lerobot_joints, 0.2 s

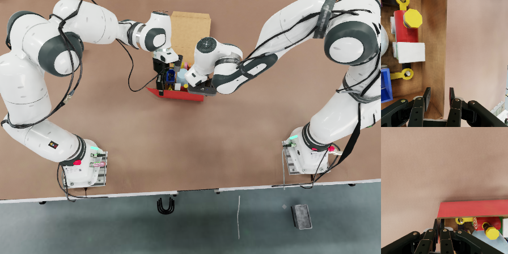R joints 18 22 40 -129 -24 144 -92, 268 -63 80, 0 -1 -100, 19 98 -1, 6. L joints -34 29 -12 -114 -14 112 62, 279 140 76, -56 10 -82, -81 14 57, 37. Camera -255 16 1139, 31 0 -95, -6 -100 -1
{"right_j1.pos": 18.5, "right_j2.pos": 22.2, "right_j3.pos": 40.0, "right_j4.pos": -129.2, "right_j5.pos": -23.9, "right_j6.pos": 144.1, "right_j7.pos": -92.1, "right_grip.pos": 7, "left_j1.pos": -34.1, "left_j2.pos": 28.8, "left_j3.pos": -12.3, "left_j4.pos": -113.9, "left_j5.pos": -14.4, "left_j6.pos": 112.1, "left_j7.pos": 62.1, "left_grip.pos": 41}

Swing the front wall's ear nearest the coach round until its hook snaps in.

{"right_j1.pos": 18.4, "right_j2.pos": 22.0, "right_j3.pos": 40.3, "right_j4.pos": -129.6, "right_j5.pos": -23.7, "right_j6.pos": 144.5, "right_j7.pos": -92.3, "right_grip.pos": 0, "left_j1.pos": -33.9, "left_j2.pos": 28.5, "left_j3.pos": -12.4, "left_j4.pos": -113.6, "left_j5.pos": -14.3, "left_j6.pos": 111.1, "left_j7.pos": 62.3, "left_grip.pos": 41}
